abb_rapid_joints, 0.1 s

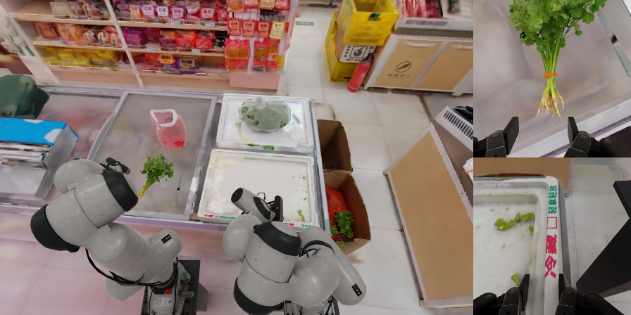R joints -60 -38 115 -157 20 137 125, 245 -217 68, -8 -63 -77, -99 10 2, 37. L joints 43 -1 -7 -149 -30 151 91, 385 550 169, 23 -13 -97, -50 -87 0, 61. Camera -151 -2 1255, 55 1 -83, 0 -100 -1
T_ROB_R: MoveAbsJ [-59.6,-38.3,114.9,-157.4,20.1,136.8,125.2], vmax, fine, tool0;
T_ROB_R: g_MoveTo 36.6;
T_ROB_L: MoveAbsJ [43.5,-1.2,-7.4,-149.4,-29.7,151.3,91.5], vmax, fine, tool0;
T_ROB_L: g_MoveTo 61.5;

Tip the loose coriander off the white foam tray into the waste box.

T_ROB_R: MoveAbsJ [-60.5,-38.7,115.9,-157.3,20.1,137.5,125.3], vmax, fine, tool0;
T_ROB_R: g_MoveTo 0.0;
T_ROB_L: g_MoveTo 61.6;
